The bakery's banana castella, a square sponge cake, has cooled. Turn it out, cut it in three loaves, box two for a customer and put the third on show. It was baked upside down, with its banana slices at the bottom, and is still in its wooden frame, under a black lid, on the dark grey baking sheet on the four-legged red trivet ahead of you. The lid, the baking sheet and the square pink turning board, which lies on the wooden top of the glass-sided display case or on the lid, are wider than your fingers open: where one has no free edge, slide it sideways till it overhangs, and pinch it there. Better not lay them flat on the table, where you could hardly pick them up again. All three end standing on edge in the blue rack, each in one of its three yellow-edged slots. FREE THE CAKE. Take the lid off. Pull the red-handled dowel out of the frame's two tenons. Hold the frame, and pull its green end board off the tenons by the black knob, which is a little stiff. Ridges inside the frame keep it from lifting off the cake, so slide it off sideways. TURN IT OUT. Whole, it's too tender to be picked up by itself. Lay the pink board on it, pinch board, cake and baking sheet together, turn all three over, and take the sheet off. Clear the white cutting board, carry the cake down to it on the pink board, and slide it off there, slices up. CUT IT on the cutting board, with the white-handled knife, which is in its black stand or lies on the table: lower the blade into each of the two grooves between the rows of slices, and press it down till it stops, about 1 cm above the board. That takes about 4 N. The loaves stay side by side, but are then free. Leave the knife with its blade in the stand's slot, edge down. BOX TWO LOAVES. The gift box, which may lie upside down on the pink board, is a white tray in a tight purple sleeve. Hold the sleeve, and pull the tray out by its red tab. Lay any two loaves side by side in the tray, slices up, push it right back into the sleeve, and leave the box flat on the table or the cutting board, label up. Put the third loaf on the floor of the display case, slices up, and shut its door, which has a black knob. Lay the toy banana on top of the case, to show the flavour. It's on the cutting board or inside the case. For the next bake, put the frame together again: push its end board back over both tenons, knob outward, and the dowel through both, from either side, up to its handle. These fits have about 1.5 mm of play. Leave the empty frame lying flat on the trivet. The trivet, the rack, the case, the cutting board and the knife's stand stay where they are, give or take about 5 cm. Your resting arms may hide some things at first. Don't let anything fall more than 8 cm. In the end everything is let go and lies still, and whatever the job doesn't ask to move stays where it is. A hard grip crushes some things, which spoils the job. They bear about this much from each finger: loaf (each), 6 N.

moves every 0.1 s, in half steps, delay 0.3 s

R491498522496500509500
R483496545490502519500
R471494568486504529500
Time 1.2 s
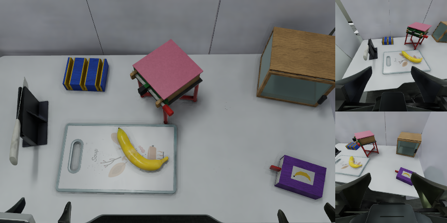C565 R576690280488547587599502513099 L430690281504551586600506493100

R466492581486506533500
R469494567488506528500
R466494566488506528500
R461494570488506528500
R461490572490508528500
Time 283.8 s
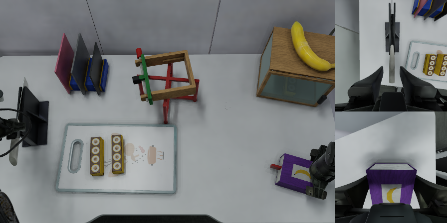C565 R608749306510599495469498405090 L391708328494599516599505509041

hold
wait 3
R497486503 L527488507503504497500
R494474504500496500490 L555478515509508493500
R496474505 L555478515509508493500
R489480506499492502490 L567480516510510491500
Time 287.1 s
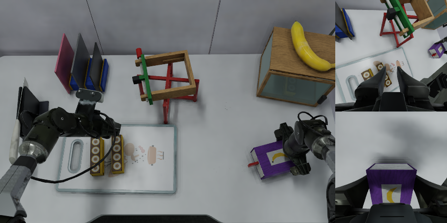C565 R591744323512599503527499404090 L463711336545583534587468462027

R473498506497486503490 L563520501509508493500
R473498506497486503490 L564518499509508493500
R471500507497484503490 L571520497511508494500
R466500509497480503490 L585522495511508494500
R472500503497486503490 L562518496510504498500
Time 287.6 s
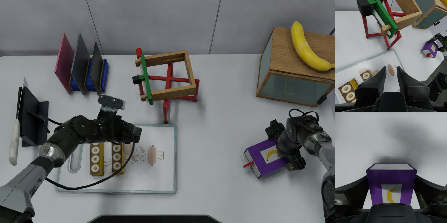C565 R586744326512599504539499408090 L477715335552578536582466454027

R472498503497486503490 L562518496509504499500
R470498505497484503490 L569518492511504500500
R466498509497480501490 L583520490513506501500
R472500505497486501490 L561514494511504500500
R472500505497486501490 L562510496513502501500
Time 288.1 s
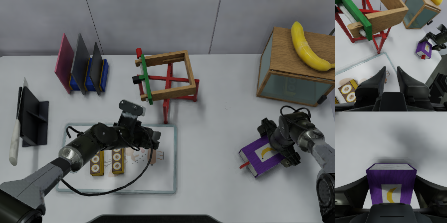C565 R581744329511599506550500413090 L491718333556574538579467448027

R472498505497484501490 L571508496514502502500
R468498508497480501490 L585510490518502503500
R474498504497486501490 L566506493514502502500
R477500503497488501490 L565506491514500502500
R480500502497488501490 L570508488517500501500
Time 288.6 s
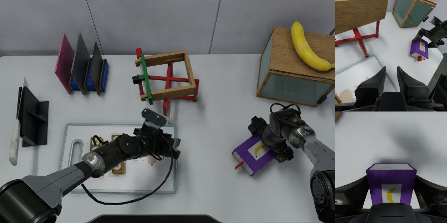C565 R576744332510599507559500419090 L504721330557572540577471443027

R477502503497486501490 L583510483521502502500
R482500501497490501490 L564506488515502500500
R487506499497494501490 L562506487515500500500
R491510496 L568510483519502502500
R493514497497496503490 L582512476523504503500
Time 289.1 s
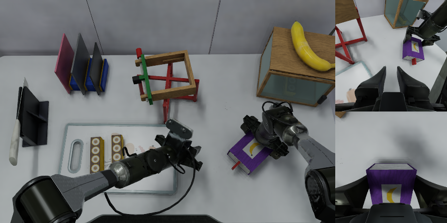C565 R571744335510599509568500427090 L520724326556569546575480437027

R494510498 L564508484517502501500
R494512498 L562510483516502503500
R494514499 L561510485516502503500
R494516499 L564512484518502503500
R494514498 L555510482516502504500
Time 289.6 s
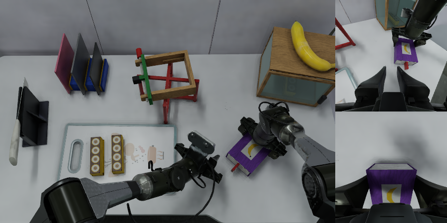C565 R570747334510599508571498429090 L533727321557565551574488434027

R496510494 L536504491512502503500
R496506494 L529504493510500502500
R496506494 L527504494508500501500
R496506494 L527504492508502501500
R496506494 L525504493507502503500
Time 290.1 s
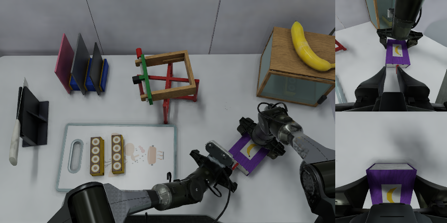C565 R570748335509599508571499430090 L543730318556562555572495431027

R496506494 L522502494506500502500
R498506495 L522502494506500502500
R498506495 L522502494506500501500
R498506495 L520504493508500501500
R501504494 L515502495506500501500
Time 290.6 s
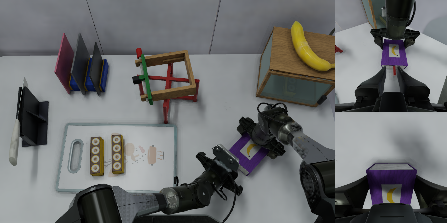C565 R570748335509599508571499430090 L547732316556561556572499430027

R501504494 L512498497
R500504496 L509496499
R500502496 L506496501
R500502496 L506496501
R500502496 L506496501
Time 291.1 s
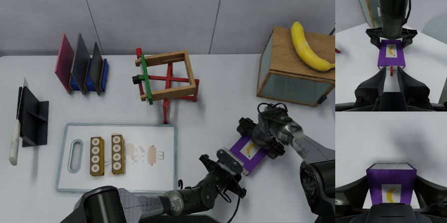C565 R570749335509599509572500430090 L549733315555561557571500430027

R500502496 L504498500
R500502496
R500502496
R500502496
R500502496
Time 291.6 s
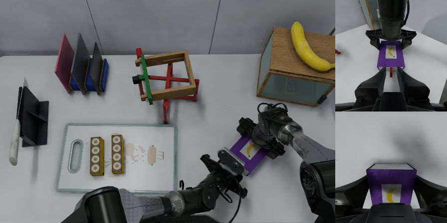C565 R570749335509599509572500430090 L549732315556560558571501430027

R500502496
R500502496 L501516503
R500502496 L502532505
R500502496 L502536505
R500502496 L502532505
R500502496 L499526508
R500502496 L499522508
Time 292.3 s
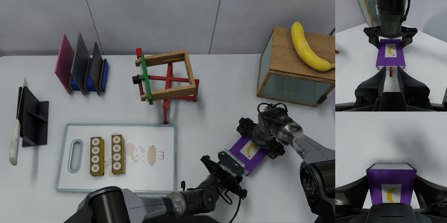C565 R570749335509599509572500430090 L550736315555560558571502430027

R500502496 L498516510
R500502496 L496514509
R500502496 L496514509
R500502496 L496516509
R500502496 L496516509
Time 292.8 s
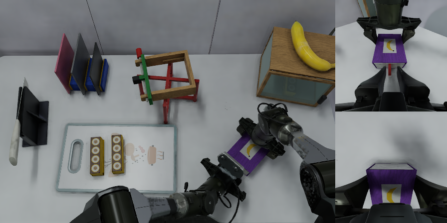C565 R570749335509599509572500430090 L550741315556560557571502429027

R500502496 L496510509
R500502496 L496504509
R500502496 L495500511
R500502496 L495500511
R500502496 L496500509500498500473
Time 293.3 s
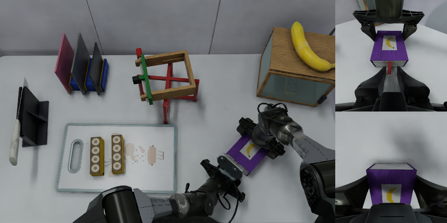C565 R570749335509599509572500430090 L550744315556560557571502429027

R500502496 L497500507500498500473
R500502496 L498498504500498500488
R500502496 L500500500500500500494
R500502496 L500500500500500500494
R500502496 L500500500500500500494
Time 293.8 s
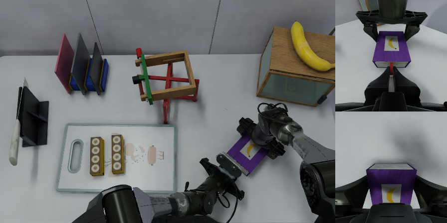C565 R570749335509599508572500430090 L550744316555560558571502430007

R500502496
R500502496
R500502496
R500502496
R500502496
R500502496
R500502496
R500502496
R500502496
R500502496
R500502496 L491500490
R500502496 L484502482
R500502496 L472502469
R500502496 L462504458
R500504496 L453506447
R500502496 L447506441
R500502496 L444506437
R502504496 L443506435
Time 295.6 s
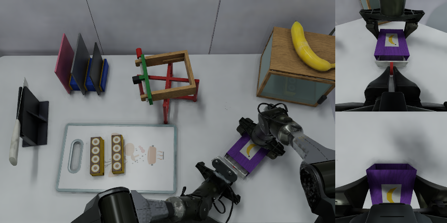C565 R570749335508599508571500430090 L546744312555560559572502430007

R502504496 L443506435
R502502496 L440506436496500500494
R502502496 L443506439
R500502496 L447506441
R500502496 L453508447
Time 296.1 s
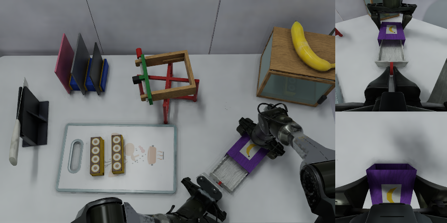C565 R570749335508599509571500430090 L535744301555559559572503431007

R500504496 L455510453
R502502496 L470508468
R502502496 L482504481
R502504496 L489504489497502501522
R502502496 L491504492497502501522
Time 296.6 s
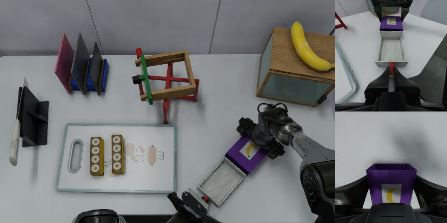C565 R570749335508599509571500430090 L526745291555560559572502431007

R502502496 L492504492499502502515
R502502496 L494502493
R500504496 L497500492
R500502496 L498498495
R502502496
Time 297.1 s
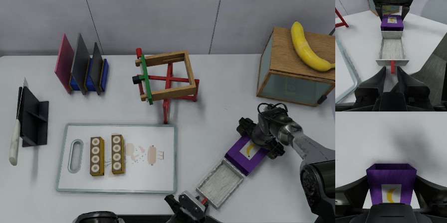C565 R570749335508599509571500430090 L524746290554560559572502431027

R502502496
R502502496
R500502496 L500476500
R500502496 L497452501498500499500
R502504496 L491440507493498495500
R502504496 L479442513490498493500
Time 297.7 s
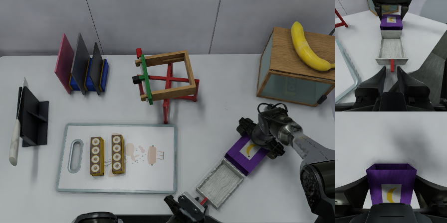C565 R570749335508599509571500430090 L524745289555560558572502430027

R502502496 L465458526486494492500
R500502496 L457470536484494491500
R500502496 L447488547482492490500
R502504496 L441498553482492490500
R502502496 L448504545485492494500
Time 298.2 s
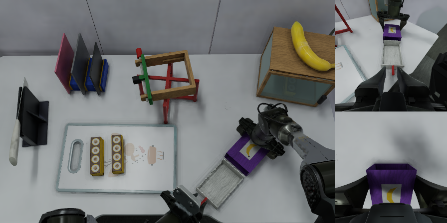C565 R570749335508599509571500430090 L521733291558560555572494431027

R502502496 L446508545484492496509
R502502496 L443510547484490497509
R502504496 L435512551483488499505
R500502496 L430510553481486503500
R500502496 L426508551481484505500
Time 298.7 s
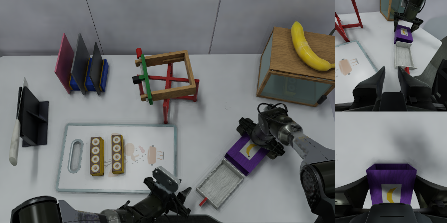C565 R570749335508599509571500430090 L510733301558563552575483436033

R502502496 L434506542482484506500
R502502496 L431500540481482509509
R502502496 L426496540479478513509
R500502496 L437494536482480512505
R500502496 L437486536483480510500
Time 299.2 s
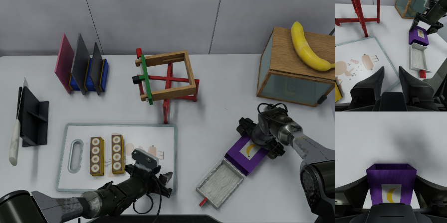C565 R570749335508599509571500430090 L496734311552570550582477447038

R502502496 L432480536482478512500
R502502496 L434478533483478510500
R502502496 L428480530484476513500
R502502496 L423480528484476513500
R500502496 L422482525486476513500
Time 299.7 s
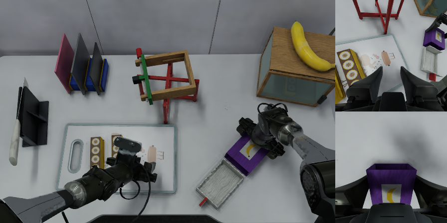C565 R570749335508599509571500430090 L482732317538580546590478463045

R500502496 L419484522487474514500
R502502496 L413488520491472516500
R502502496 L419490518494474515500
R502502496 L424492515498474514500
R500502496 L432494512498476514500
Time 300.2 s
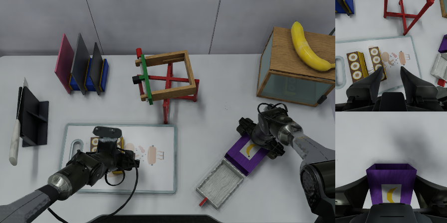C565 R570749335508599509571500430090 L466729321523587543597484480045

R500502496 L439494511501478513500
R502502496 L447496508500482511500
R502502496 L465498507499488506500
R502502496 L471500503499490506500
R502502496 L471500501499490506500
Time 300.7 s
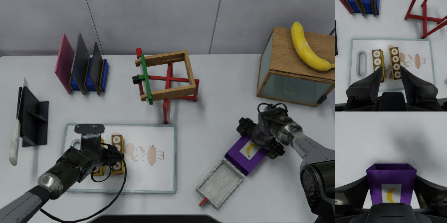C565 R570749335508599509571500430090 L453727323507590544600494496045

R502502496 L471502501499490506500
R500502496 L472502499499490506500
R500502496 L474502500499490506500
R500502496 L474502500499490506500
R502502496 L474502500500490504500
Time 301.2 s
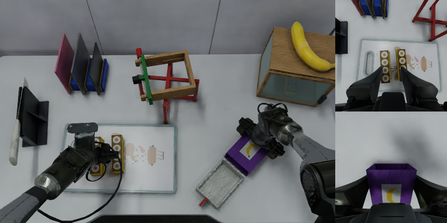C565 R570749335508599509571500430090 L448727323501589545600498501045

R502502496 L478502500498492504500
R502502496 L485502500
R502502496 L489500500
R502502496 L491500501
R500502496 L493500501
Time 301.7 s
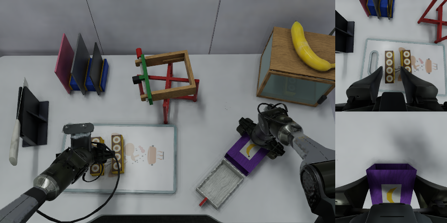C565 R570749335508599509571500430090 L445727323497589546600501505045

R500502496 L496500500
R502502496
R502502496
R502502496
R500502496
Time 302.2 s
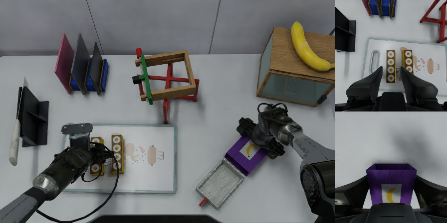C565 R570749335508599509571500430090 L443727323495589545600502506045

R500502496
R502502496 L499522506
R502502496 L498546510
R502502496 L500558511
R500502496 L502560505
R500502496 L504548502
R502502496 L503538497
R502502496 L504532495
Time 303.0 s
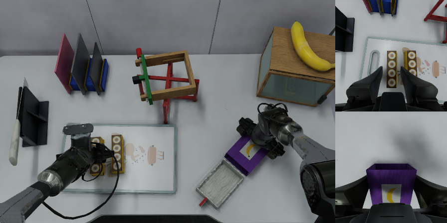C565 R570749335508599509571500430090 L443733325494589545600502508045

R502502496 L504530495
R502502496 L504528495
R502502496 L503528493
R500502496 L504522491
R500502496 L502516490
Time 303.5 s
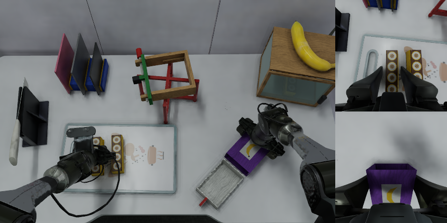C565 R570749335508599509571500430090 L443739326494589546600502508045

R502502496 L504510491
R502502496 L502510490
R502502496 L502510490496502498487
R500502496 L502510490496502498487
R500502496 L501508492498502499493
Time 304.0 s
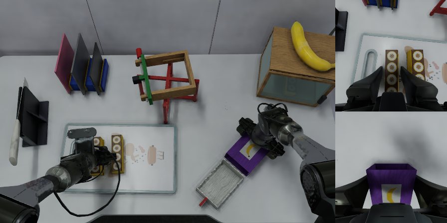C565 R570749335508599509571500430090 L443741326494588547600502508045

R502502496 L500506496
R502502496 L501504494
R502502496 L501504494
R500502496 L501504494
R500502496 L500504496
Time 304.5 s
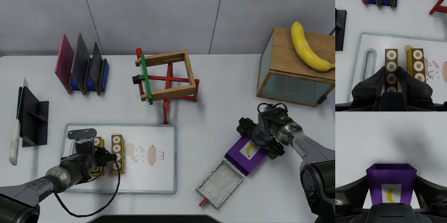C565 R570749335508599509571500430090 L443741325495588546600502507033

R502502496 L499488497
R502502496 L499472497
R502502496 L499456497
R502502496 L501440503
R502502496 L515436506502502501500
R500502496 L528438505502506501500
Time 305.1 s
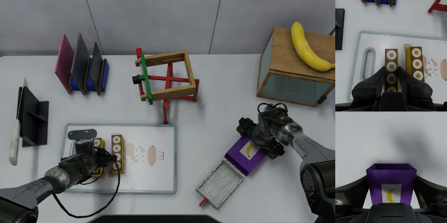C565 R570749335508599509571500430090 L443740324496589545600501506033

R500502496 L553446503499514502500
R500502496 L575452502499520502500
R502502496 L565462501500518500500
R502502496 L569468501498518499500
R502502496 L577474498496520500500
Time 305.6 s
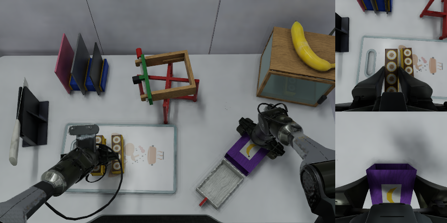C565 R570749335508599509571500430090 L446732324496590543600503504033

R502502496 L583476498496522500500
R502502496 L587482496496522500500
R500502496 L589484494494522499500
R500502496 L588486492494522499500
R502502496 L591486491494522499500
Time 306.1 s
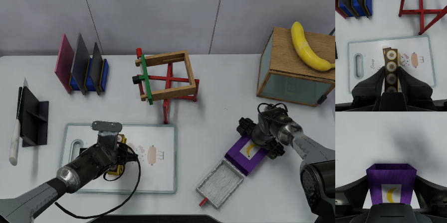C565 R570749335508599509571500430090 L462728323502591541599504487033

R502502496 L592486487493522501500
R502502496 L590486488496522500500
R500502496 L590488484496522500500
R500502496 L590488482496522500500
R502502496 L590488482494520499500
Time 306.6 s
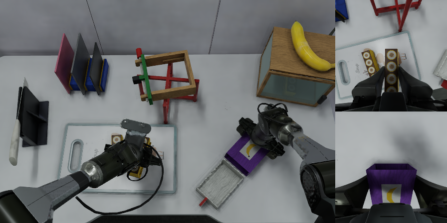C565 R570749335508599509571500430090 L480727321507593535596504472033

R502502496 L590488477494522499500
R502502496 L591488476496522498500
R502502496 L589488475496522498500
R502502496 L590488473496522498500
R500502496 L591486471496524498500
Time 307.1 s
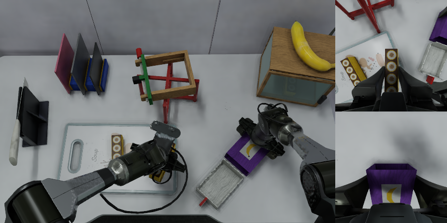C565 R570749335508599509571500430090 L496728319511595531591503459033

R500502496 L587486470498524499500
R502502496 L585484469498522499500
R502502496 L579484468498520499500
R502502496 L569484471498518499500
R500502496 L557486474498516499500
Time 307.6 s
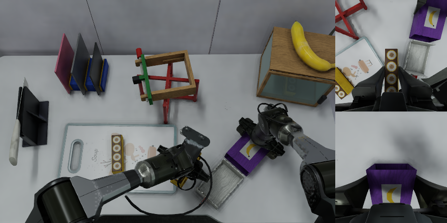C565 R570749335508599509571500430090 L515728313515595526582502443033

R500502496 L546486478498512499500
R502502496 L538486482498510499500
R502502496 L534484482499510497500
R502502496 L530484485499508497500
R502502496 L528484486499508497500
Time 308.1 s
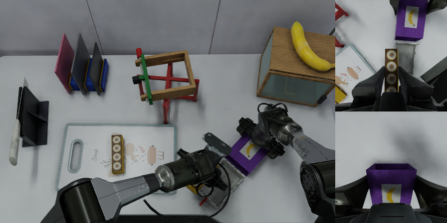C565 R570749335508599509571500430090 L526729309516596523576502435033

R502502496 L525484487499506497500
R500502496 L525482487499506497500
R500502496 L525482487499506497500
R502502496 L520482489
R502502496 L515484491
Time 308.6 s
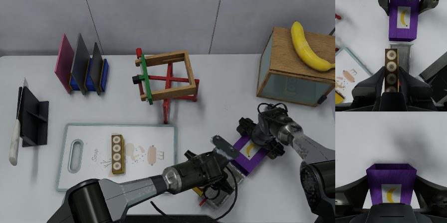C565 R570749335508599509571500430090 L530729308517596521573502432033

R502502496 L510484491
R500502496 L509482493
R500502496 L509482493
R502502496 L509482493
R502502496 L509484495
R502502496 L506488496
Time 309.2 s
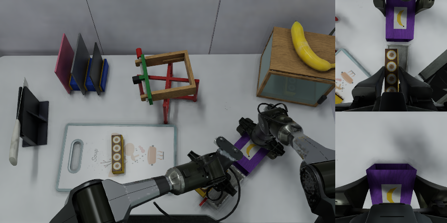C565 R570749335508599509571500430090 L532729307517596521572502431033

R502502496 L503492499
R500502496 L500494500
R500502496 L500494500
R502502496
R502502496
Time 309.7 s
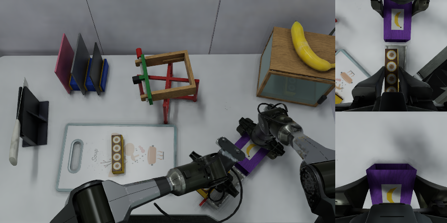C565 R570749335508599509571500430090 L533728306518596520571501430033

R502502496
R500502496
R500502496 L504514502
R502502496 L507524505
R502502496 L508534506503500499500
R502502496 L511544509
R502502496 L511548509
R502502496 L509548508
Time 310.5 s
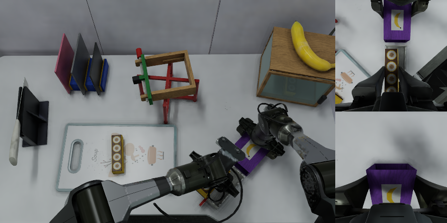C565 R570749335508599509571500430090 L534728306519596520571501430033

R500502496 L503536508
R500502496 L501524507
R502502496 L503516512
R502502496 L506514516
R502502496 L511514520
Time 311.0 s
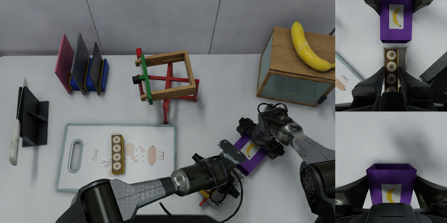C565 R570749335508599509571500430090 L536734306520596520571500429033

R500502496 L512512523
R500502496 L505510519
R502502496 L498510514
R502502496 L493514510505498498500
R502502496 L494518508509498493500
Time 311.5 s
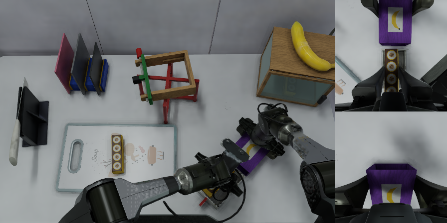C565 R570749335508599509571500430090 L538735308520596521571500430033

R502502496 L495520507513498490500
R502502496 L499514506514498487500
R500502496 L503510503514500487500
R500502496 L504508502514500487500
R502502496 L502510501514500487500
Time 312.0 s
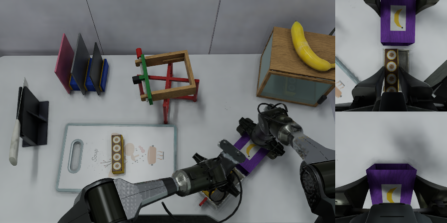C565 R570749335508599509571500430090 L537738309522594525571501430033

R502502496 L502510501513500486500
R502502496 L504508502509500489500
R500502496 L504502502506502492500
R500502496 L504508502
R502502496 L504516502
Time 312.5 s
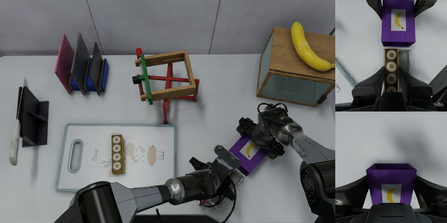C565 R570749335508599509571500430090 L536740308529590533572502431033

R502502496 L502522501
R502502496 L502528501
R502502496 L500526500
R502502496 L500522500
R500502496 L495516502
